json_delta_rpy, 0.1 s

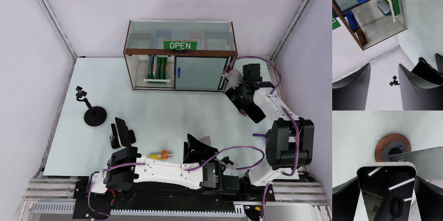R 383 -322 118, 53 -3 -85, 53 -77 35, 71. L 143 -59 208, 93 1 -37, -36 26 -90, 39. Camera -169 6 955, 51 2 -86, 2 -100 -2

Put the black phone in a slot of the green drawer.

{"right": {"position": {"x": -8.8, "y": 7.7, "z": -0.2}, "rotation": {"roll": 3.5, "pitch": 2.7, "yaw": -4.3}, "grip": 0.35}, "left": {"position": {"x": 6.2, "y": 2.6, "z": -1.9}, "rotation": {"roll": 0.5, "pitch": 0.2, "yaw": 0.1}, "grip": 0.46}}
